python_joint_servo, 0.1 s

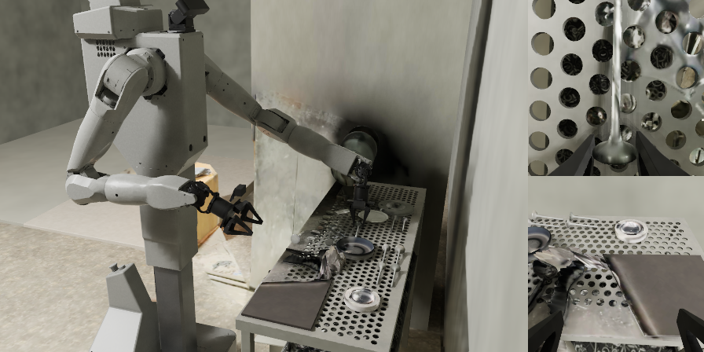R joints 32 -3 -3 125 -5 -27 -1, 438 -253 172, 92 -2 -39, -2 -100 0, 89. L joints 47 22 -53 -43 -19 10 68, 715 188 19, 1 -28 -96, -100 -5 0, 31. Torso joints -88. Base. Head 0 52. Camera 891 -1571 849, -29 90 -34, 95 30 0
right.servo_j([0.553, -0.059, -0.055, 2.190, -0.082, -0.472, -0.012])
right.gripper.move(0.089)
left.servo_j([0.817, 0.392, -0.922, -0.754, -0.327, 0.174, 1.189])
left.gripper.move(0.031)
torso.move(-0.088)
base.move(0.000, 0.000, 0.000)
head.move(0.000, 0.908)

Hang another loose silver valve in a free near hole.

left.servo_j([0.818, 0.402, -0.931, -0.789, -0.342, 0.201, 1.201])
left.gripper.move(0.000)
